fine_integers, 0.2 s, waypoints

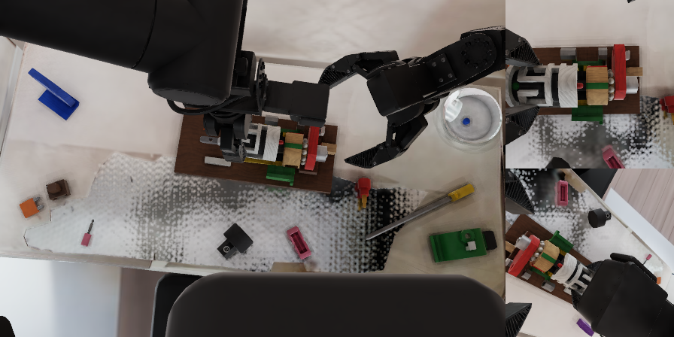R 356 -51 160, -18 58 -79, 88 46 14, 100. L 343 73 98, -2 -9 -100, -100 5 2, 48. Camera 135 36 855, 21 2 -98, 9 -100 0
35562,-5143,15970,-12875,-22550,-5957,10035,34296,7344,9827,21090,-22243,774,4804

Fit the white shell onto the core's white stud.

35564,-5141,15971,-12864,-22552,-5981,10020,34383,7363,8924,21116,-22253,771,304
